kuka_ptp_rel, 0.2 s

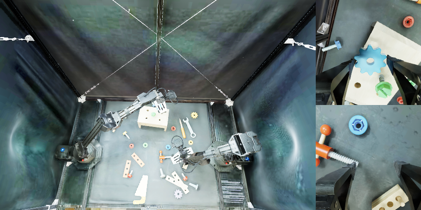R joints 12 -1 43 -33 43 99, 8 -150 40, 34 22 -91, 48 -88 -4, 59. L joints 30 43 -56 -1 91 7, 290 -28 174, 10 -19 -98, -92 -39 -2, 52. Camera -209 10 1240, 44 -2 -90, 1 -100 3

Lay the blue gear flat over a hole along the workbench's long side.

L: PTP_REL {A1 -0.50, A2 1.02, A3 -1.13, A4 0.29, A5 1.17, A6 -2.25}
L: GRIP(38.6)
